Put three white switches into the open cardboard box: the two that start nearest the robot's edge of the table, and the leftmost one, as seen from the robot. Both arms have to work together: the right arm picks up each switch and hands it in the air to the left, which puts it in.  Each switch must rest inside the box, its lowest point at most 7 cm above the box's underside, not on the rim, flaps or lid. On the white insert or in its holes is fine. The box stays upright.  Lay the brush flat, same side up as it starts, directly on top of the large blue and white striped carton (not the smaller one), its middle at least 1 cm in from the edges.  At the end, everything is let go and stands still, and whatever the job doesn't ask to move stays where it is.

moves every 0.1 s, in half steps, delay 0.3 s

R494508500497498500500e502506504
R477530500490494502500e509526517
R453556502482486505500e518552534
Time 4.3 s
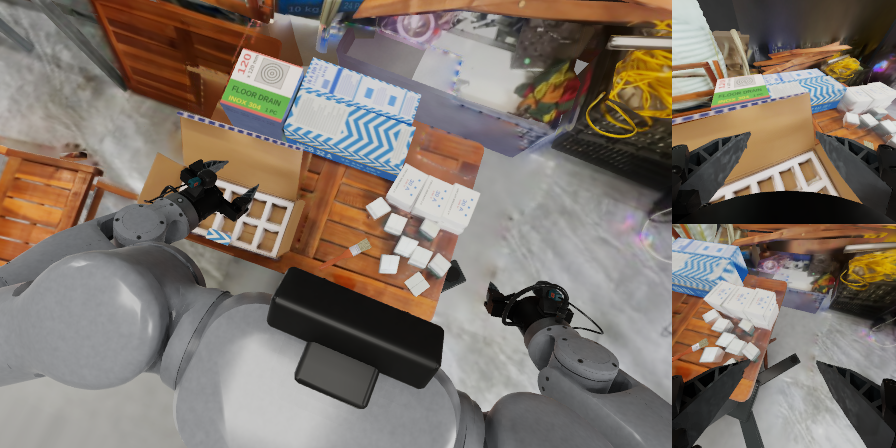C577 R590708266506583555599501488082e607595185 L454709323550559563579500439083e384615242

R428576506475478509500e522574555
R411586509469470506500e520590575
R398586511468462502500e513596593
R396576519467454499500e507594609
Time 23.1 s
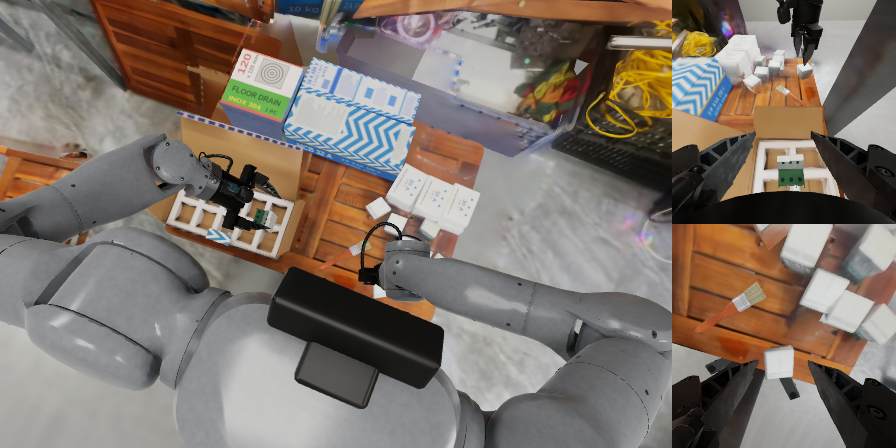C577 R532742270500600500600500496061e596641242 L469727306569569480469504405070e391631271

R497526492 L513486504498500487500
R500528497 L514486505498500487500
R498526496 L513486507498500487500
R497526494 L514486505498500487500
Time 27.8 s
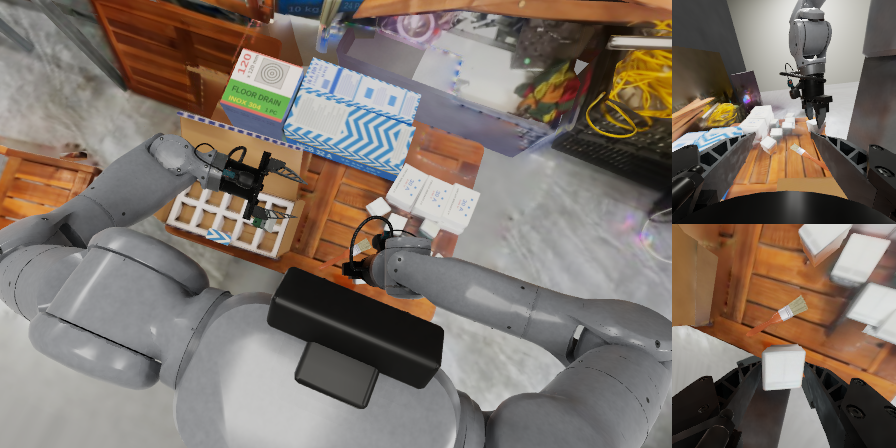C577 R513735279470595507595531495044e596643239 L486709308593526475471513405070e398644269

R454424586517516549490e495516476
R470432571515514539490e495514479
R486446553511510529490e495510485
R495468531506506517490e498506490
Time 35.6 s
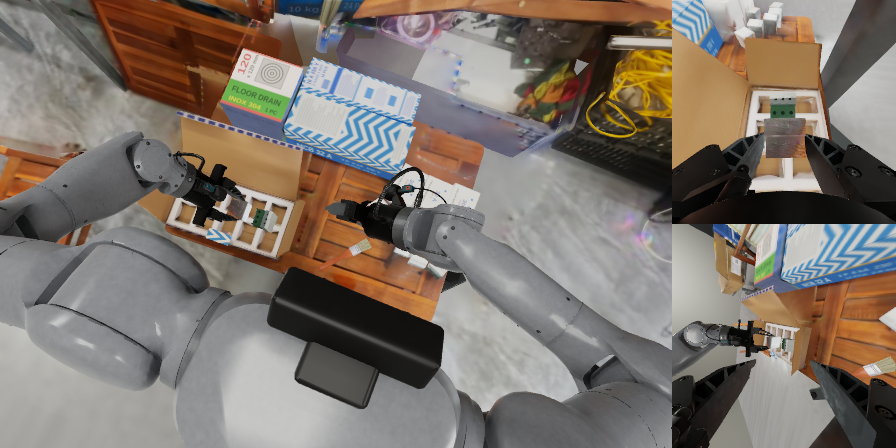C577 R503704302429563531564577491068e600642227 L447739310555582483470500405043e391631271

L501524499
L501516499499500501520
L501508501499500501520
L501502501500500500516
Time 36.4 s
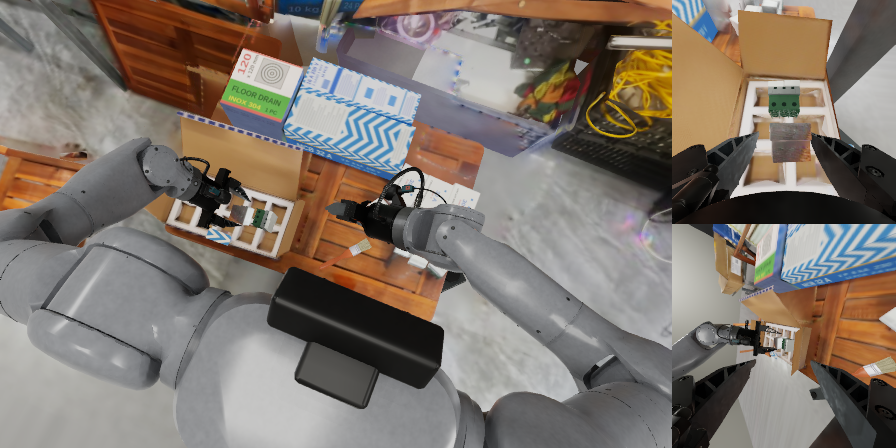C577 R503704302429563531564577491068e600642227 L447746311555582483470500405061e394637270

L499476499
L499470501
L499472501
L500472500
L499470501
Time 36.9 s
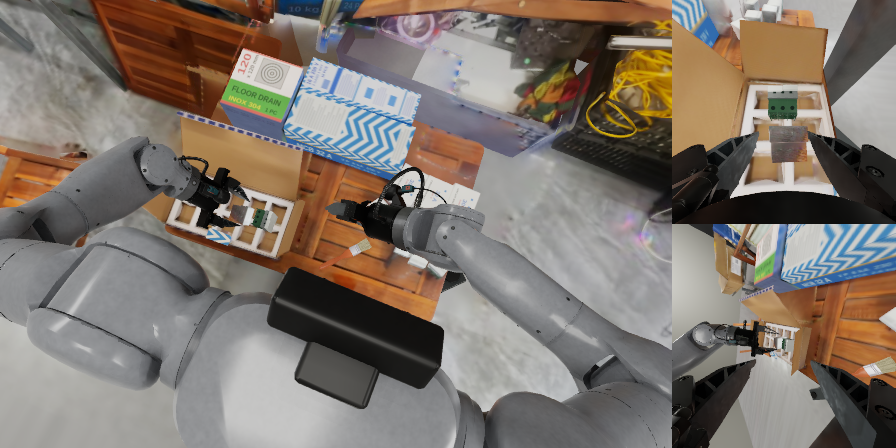C577 R503704302429563531564577491068e600642227 L447742310555582483470500405061e392634270

L499470501
L499470501
L500482500
L499494499
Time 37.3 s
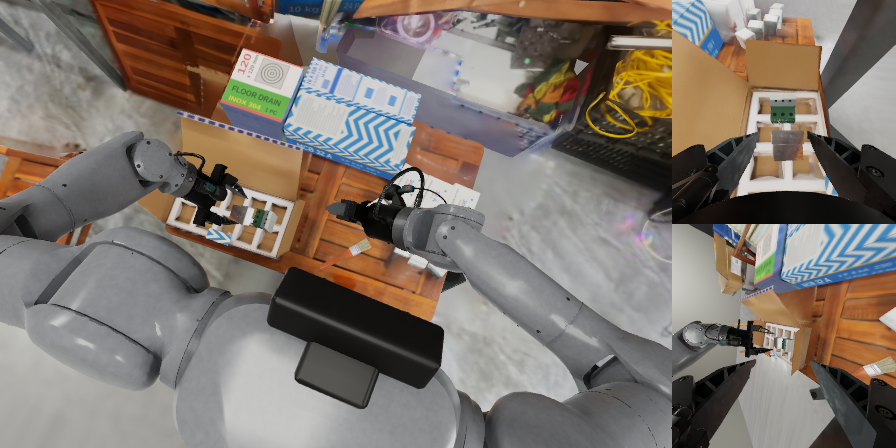C577 R503704302429563531564577491068e600642227 L447736310555582483470500405061e390629271

hold
hold
hold
hold
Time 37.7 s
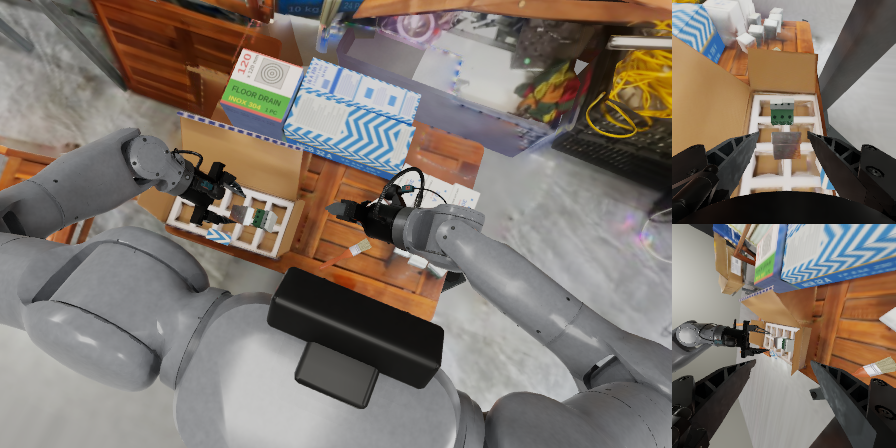C577 R503704302429563531564577491068e600642228 L447735310555582483470500405061e389626271

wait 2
R502510507499502499500e497502506
R508532527490512493500e491506524
R515562545481524485500e480512547
R522584558474532478500e469512567
R531602554465536470500e458510584
R541604547461538463500e450504596
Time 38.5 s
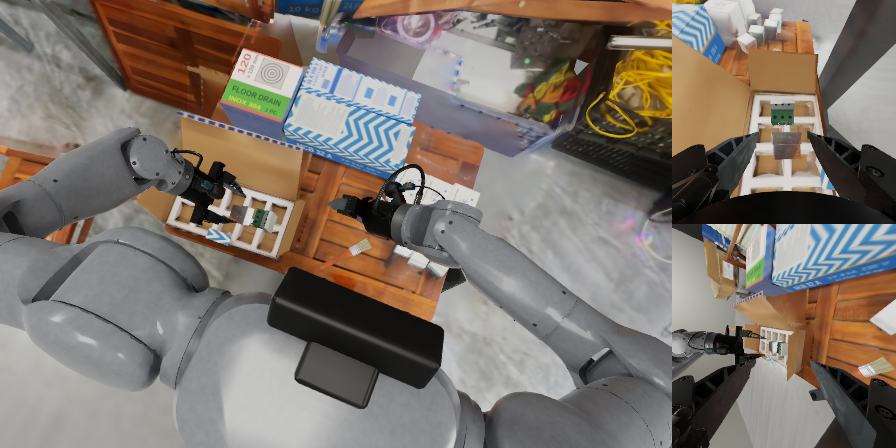C577 R506711308436569533566572479068e598643233 L447734310555582483470500405061e389626272

R549594533458538457500e444494599
R556574517458536454500e441486596
R554548507461534457500e441480588
R548526502468530461500e448478572
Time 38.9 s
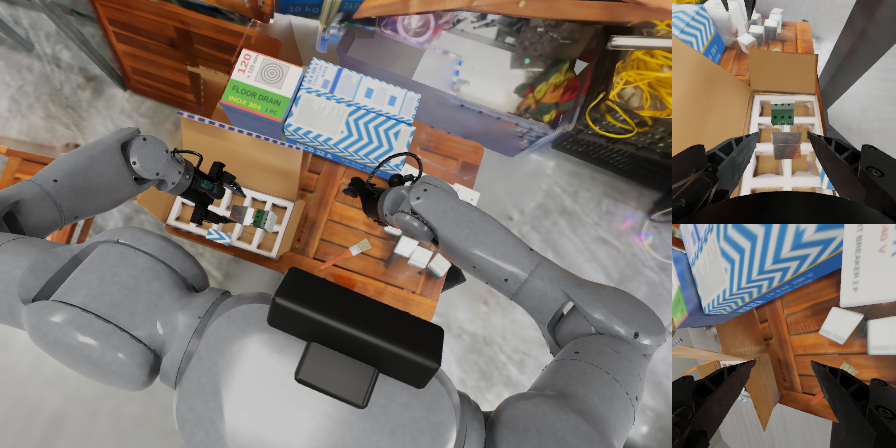C577 R516734316467592523569540440068e589643249 L447734310555582483470500405061e389626272

R537508502477522469500e457480553
R520500502487512482500e472486532
R507498504496504493500e490492513
hold
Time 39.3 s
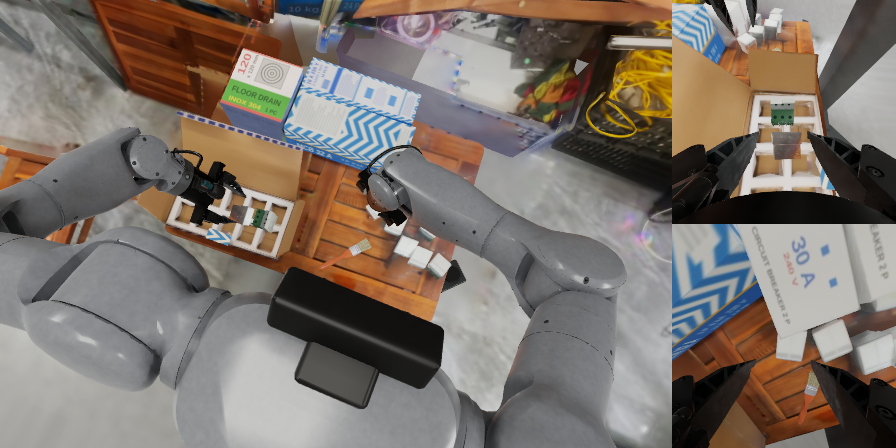C577 R527741315497600502558503419068e580640263 L447734310555582483470500405061e389626272

hold
hold
hold
R500512497500504500483 L510494501500500497508
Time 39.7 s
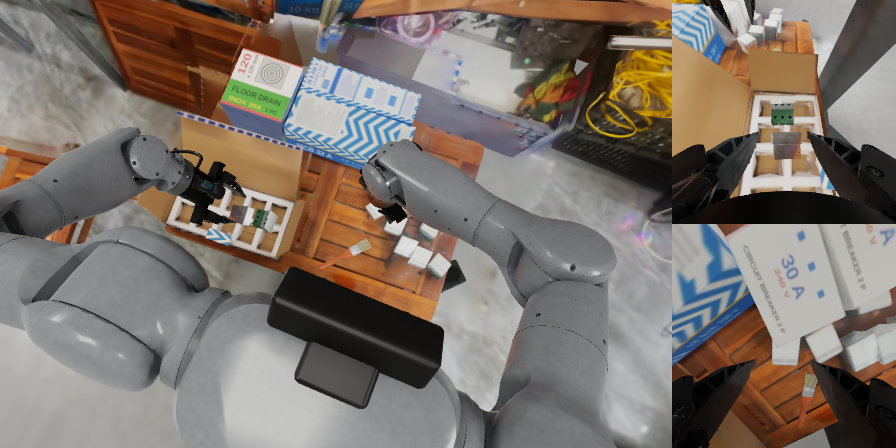C577 R528740316500600500556500417068e577639266 L447734310555582483470500405061e389626272

R500522497500506500483 L520488500500502497508
R498528496500506500490 L524486498500502494505
R497526497 L525484499500502489500
R497526494 L524486501498500487500
R498526496e487524488 L524488501498500487500
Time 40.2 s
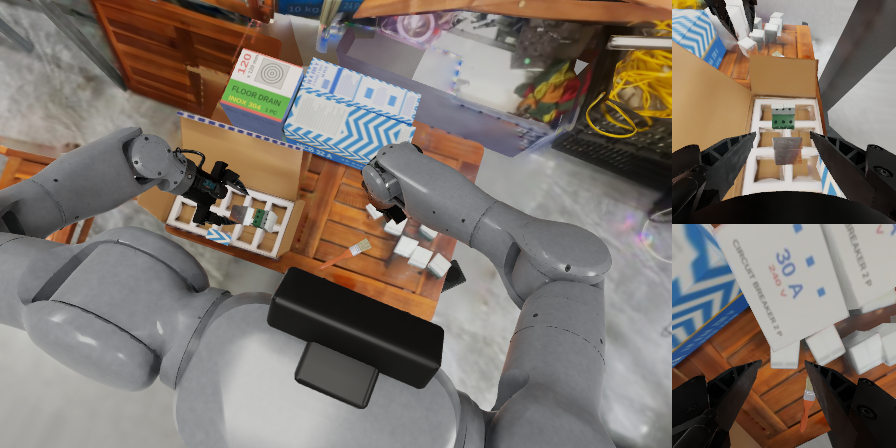C577 R529744316500600500554500416052e576641265 L450732310557581482469500405069e389626271

R498524496e488522486 L524486501498500487500
R494520494 L523486502498500487500
R496512499500502503460 L523486502500500486500
R497506500501502501460 L523488502500500486500
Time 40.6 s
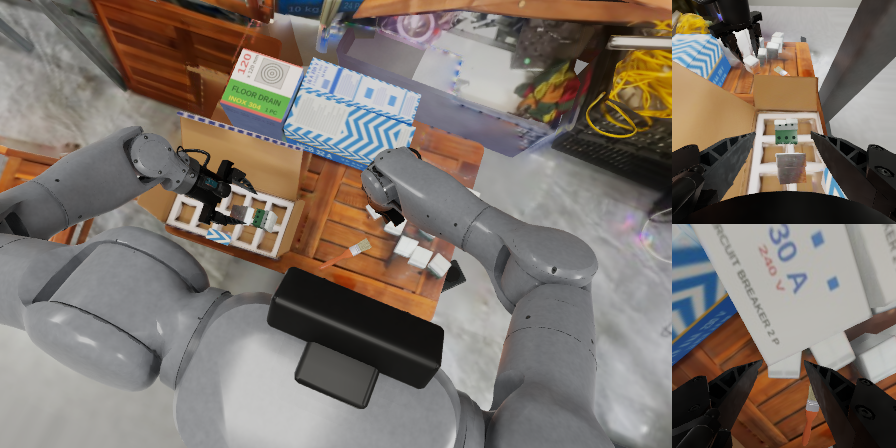C577 R529749315501600500553500415051e573644264 L456729309564574481469502405070e389628271

R499504499500500500461 L521488501498500487500
R500502497500500500460 L523486500498500487500
R500502497500500500460 L523488500498500487500
L523488500498500487500
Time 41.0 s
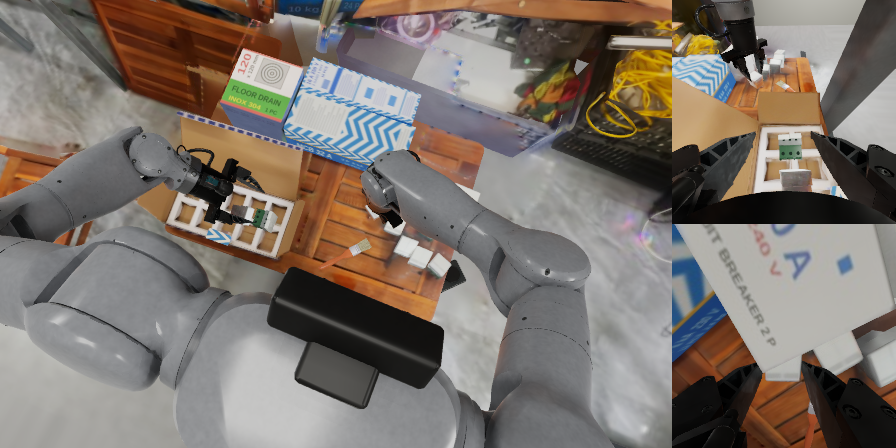C577 R528750315500600500553500415041e572645264 L460727310570568480469504405070e390630270

R500498497 L524488498498500487500
R500492497 L524488498498502487500
R501488499 L523488500498502487500
R501488501 L523486500498500487500
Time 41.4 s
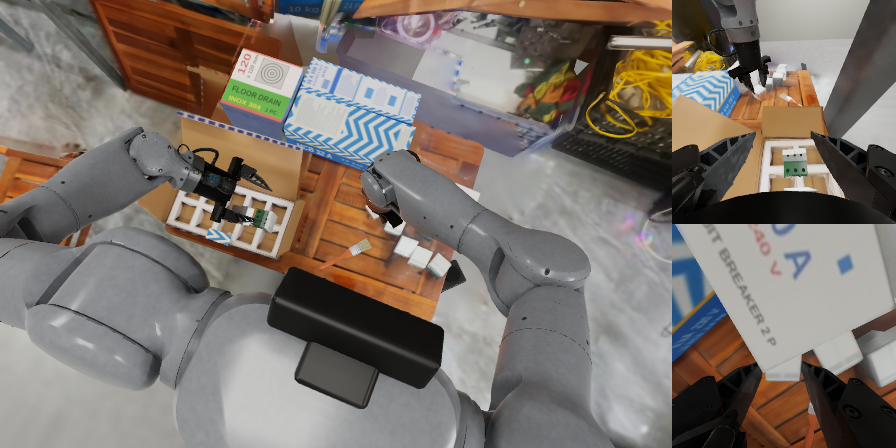C577 R528750315500600500553500415041e573645264 L465723309577560479469506405070e391632270

R501486501 L524488498498500487500
R501486501 L524488498498500487500
R501486501 L524488498498500487500
R501486501 L523488500498502487500
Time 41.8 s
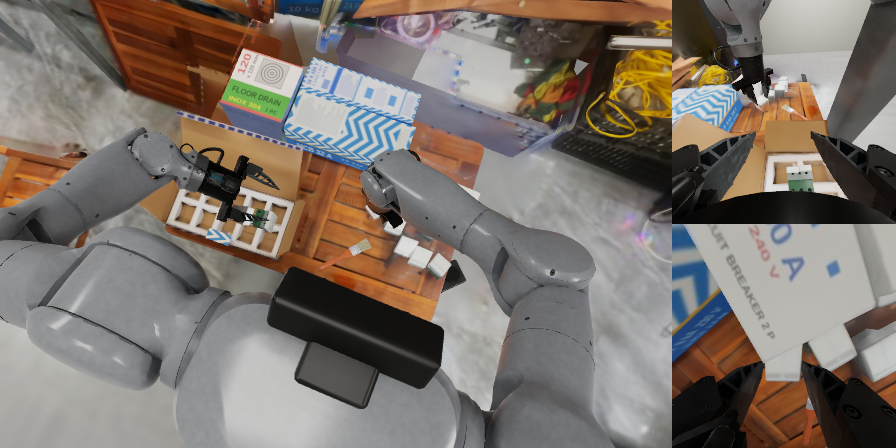C577 R528748315500600500553500415041e574644264 L470720309582553478469508405070e393635270

R500486503 L523488500498502487500
R501488501 L524488501498500487500
R501492501 L516494498498500493500
R501492501 L513494498498500493500
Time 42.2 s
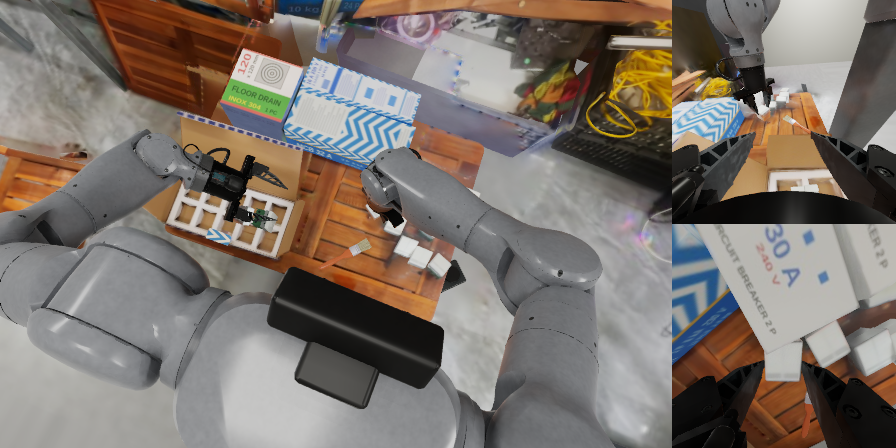C577 R528745315500600500553500415041e575643264 L475717309587544477469510405070e395638269

R501490501 L516490498498500490500
R500490503 L514492500500500492500
R501492501 L513492498498500493500
R500492500 L513492498498502493500
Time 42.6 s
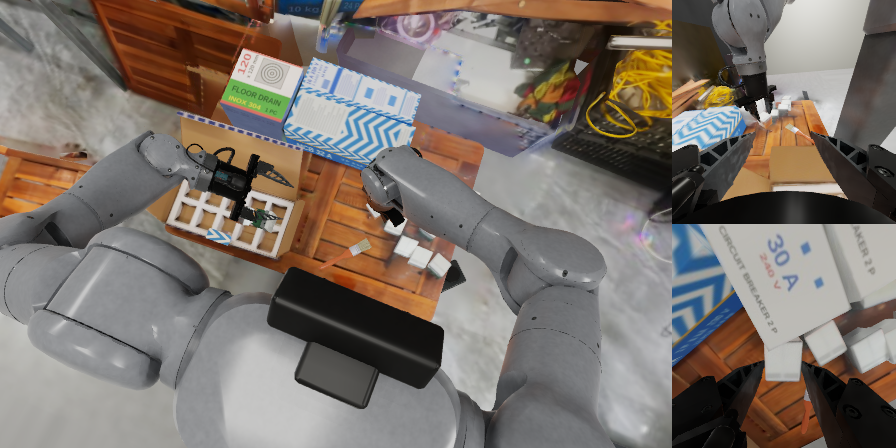C577 R528743315500600500553500415041e576642264 L478715309589538477470511405070e396640269

R500492500 L513494498500502494500
R500492503 L510494501500500494500
R501494501 L508494500500500494500
R501494501 L507496498500500494500
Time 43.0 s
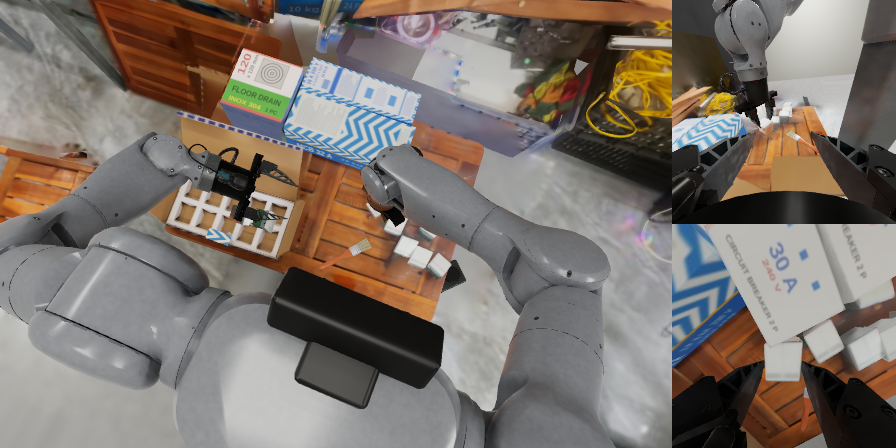C577 R528742315500600500553500415041e577642264 L481713309591534476470512405070e397642269

R501494501 L508494497
R501494501 L507496498498500496500
R500496500 L507496498
R500496500 L507498498
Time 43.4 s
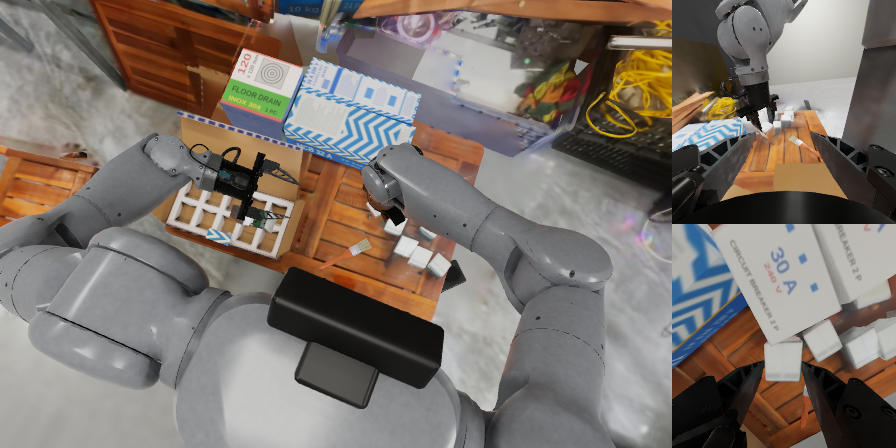C577 R528741315500600500553500415041e577641264 L482711309592531476471513405070e398643269

R501496501 L504498498500502497500
R501496501 L504496498
R501496501 L506498500
R499496501 L506498500
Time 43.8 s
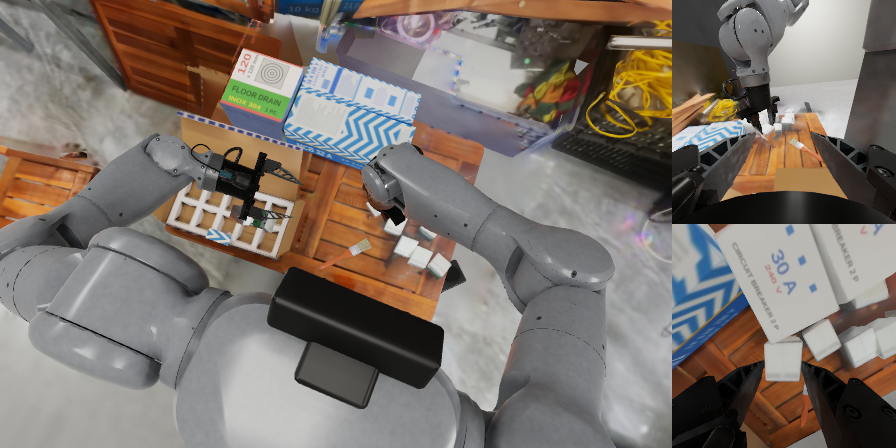C577 R528740315500600500553500415041e577641264 L483710309593529476471513405070e398643269

R500496503 L504498498
R500496500 L506496497
R500496500 L506496497
R501496501 L504498498500500497500
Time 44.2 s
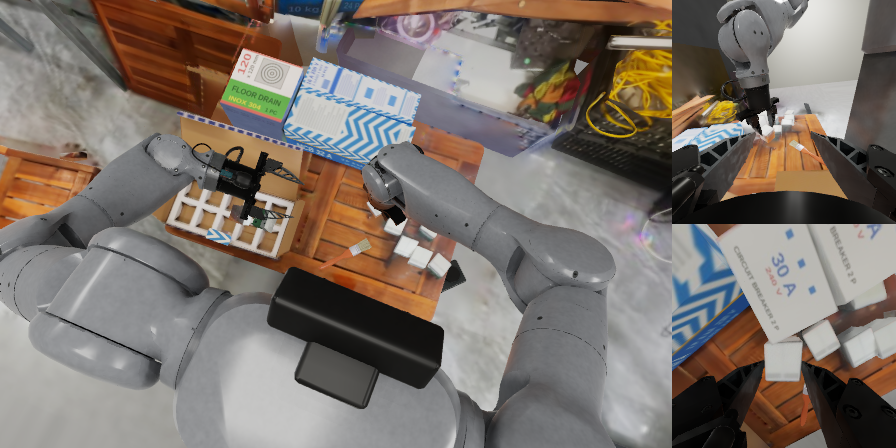C577 R528740315500600500553500415041e578641264 L484710309593528475471513405070e398643269

R501496501 L503498500e504508493
R499496501e500506494 L503498500
R500496500e500508494 L504498498
L504500498
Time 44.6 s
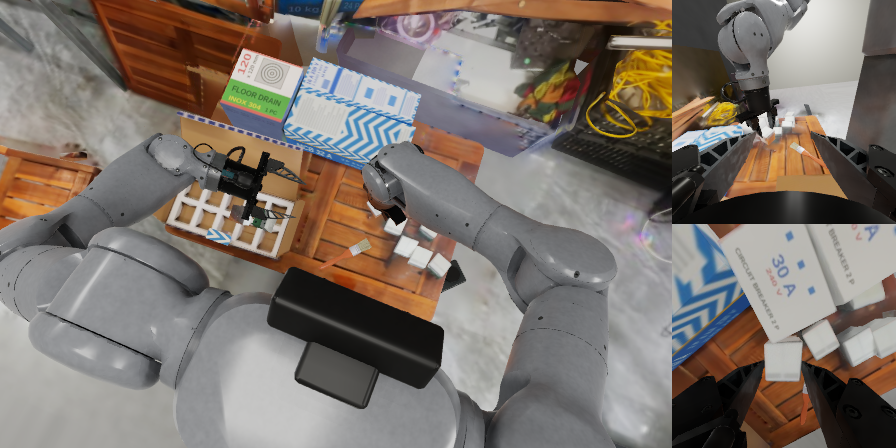C577 R528739315500600500553500415041e578641264 L485709308593527475471513405070e398644269

hold
hold
hold
hold
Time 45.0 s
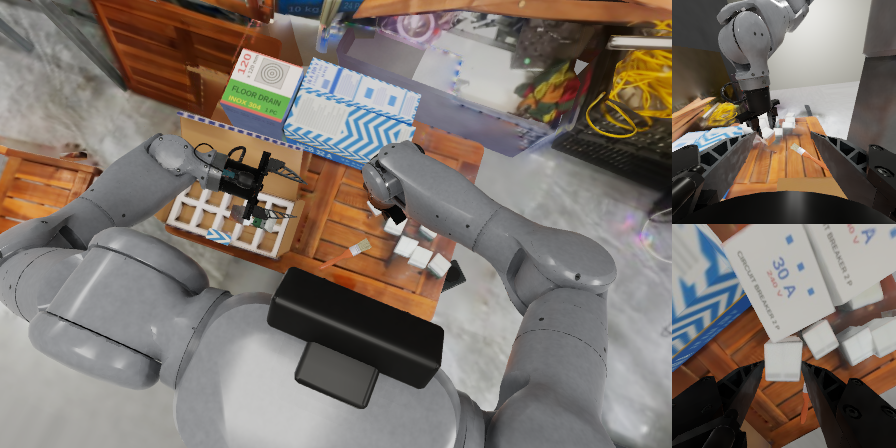C577 R528739315500600500553500415041e578642263 L486708308593527476471514405070e399644268

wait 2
R493500504503496503490e501504496
R475502512513486512490e508512483
R449498518525476526490e518524461
R431488514533466535490e526532441
R418470505539462540490e531536427
R414448492542458546490e531534416
R422430475543456544490e532530409
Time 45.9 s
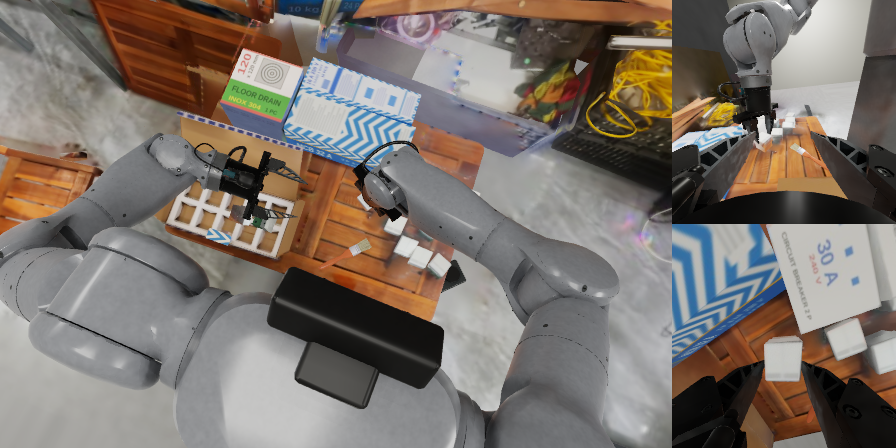C577 R518737320482597517566524429041e581646256 L486709308593527476471514405070e399644268

R438422455538458539490e531522407
R451424439532462533490e526514415
R468434438525468526490e521506426
R482452441516474518490e516502443
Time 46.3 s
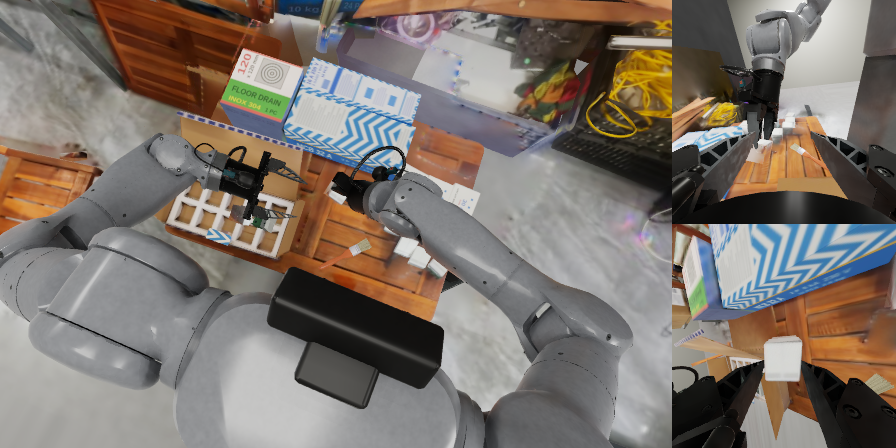C577 R501722317445577533570564468041e587651240 L486709308593527476471514405070e399644268

R492472462510484510490e509500464
R498490484503494503490e504500484
R500498497
hold
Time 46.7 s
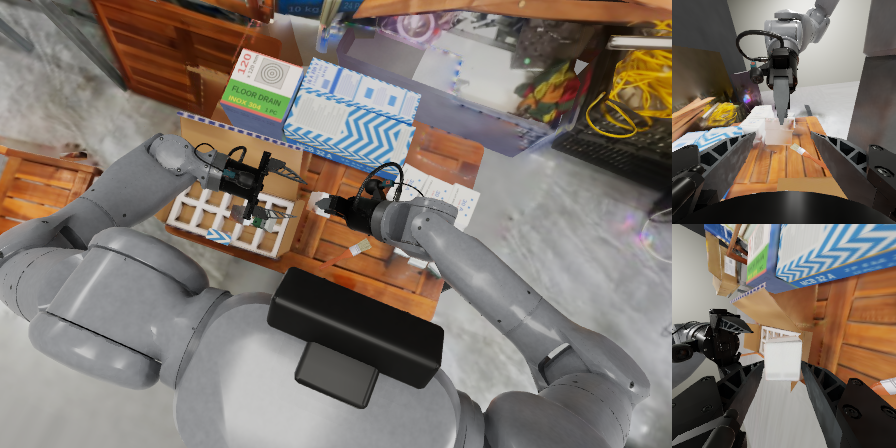C577 R496711306429563531564576491041e590652228 L486709308593527476471514405070e399644268

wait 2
L510502498
L521506495
L527506495
L527504495
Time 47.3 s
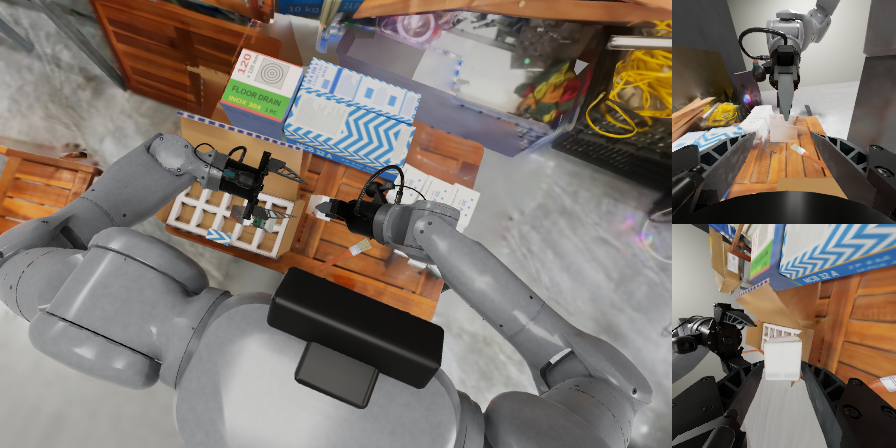C577 R496711306429563530564576491041e590652227 L486709308593527475471513405070e399645268

L528504497
L528504497
L528504497
L527506495
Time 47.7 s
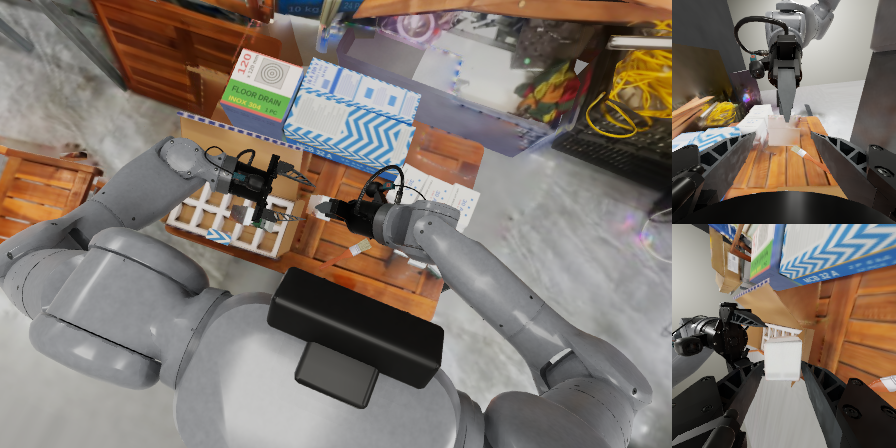C577 R496711306429563530564576491041e590652227 L491711307593527475471513405070e401647268

L523504497500500500485
L518502498500500500485
L511498500501500499460
L508498500500500497460
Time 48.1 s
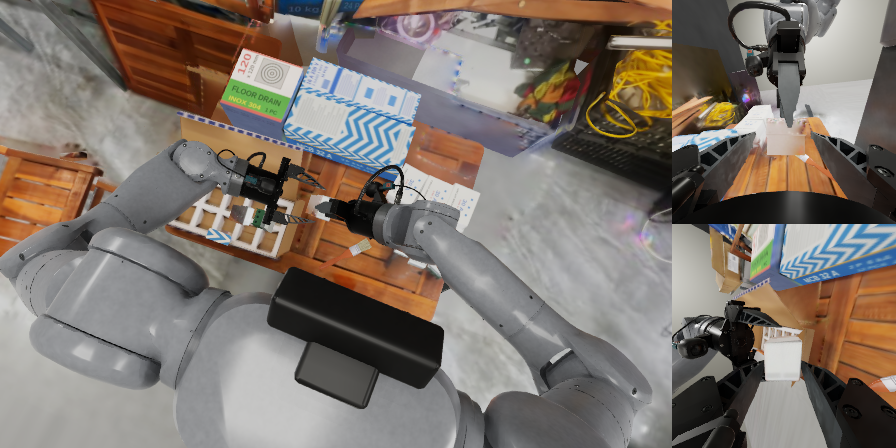C577 R496711306429563530564576491041e590652227 L495713306593527475471513405066e403649268

L506498503500500497460
L504496501501500499460
R497498497 L503496503501498499460
R497498497 L503496503
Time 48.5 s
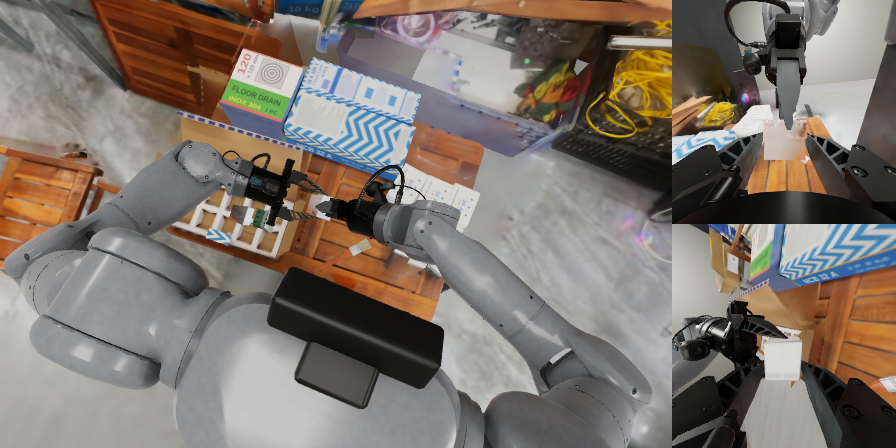C577 R496711306429563531564576491041e590652227 L497713306593527475471513405048e404650268

R497496497501500501528 L503496503
R499496499501500501528 L503494503
R499498499500500500523 L503496503
R507504501499502499506
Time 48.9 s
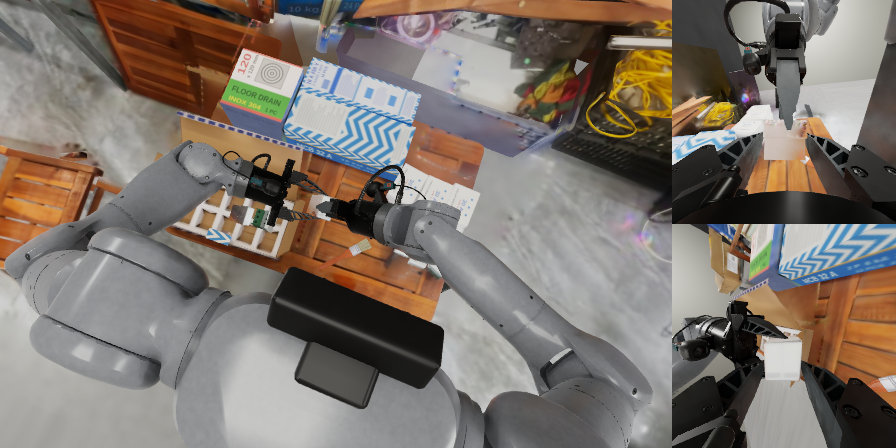C577 R496711306429563531564576491045e591652227 L497713306593527475471513405048e404650268

R506504503
R506504503
R514498500
R518494498
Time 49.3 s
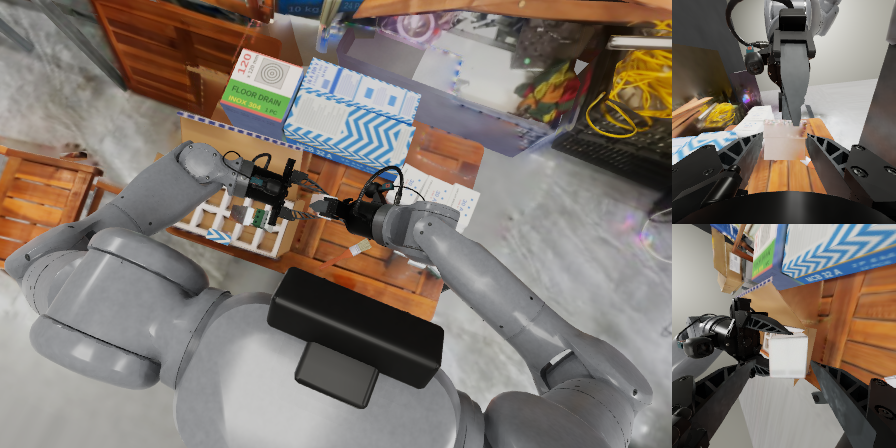C577 R495710305428562530563577491068e591652227 L498713306593527476471514405048e404651268

R520496500
R521494498 L492492503
R525490497 L485484505
R528488497 L480480506
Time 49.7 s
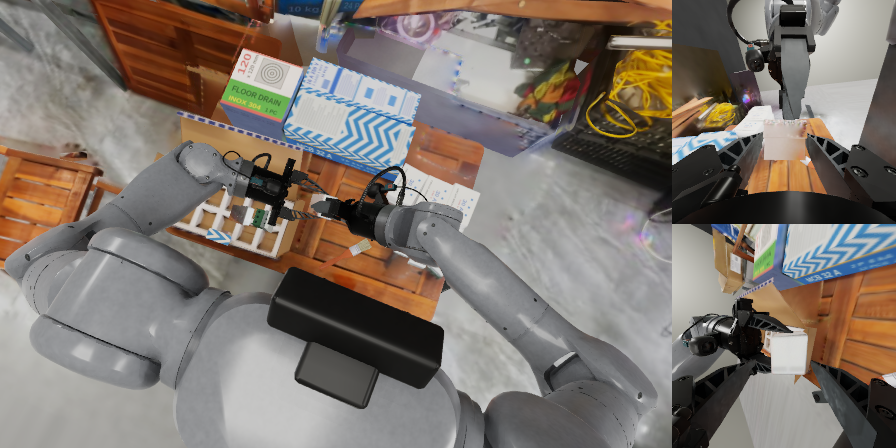C577 R496709305428562530563577491068e592652226 L498713306593527476471514405048e404650268

R528488497 L480482506
R528488497 L480482506
R528488497 L480482506
R523496500 L489490503
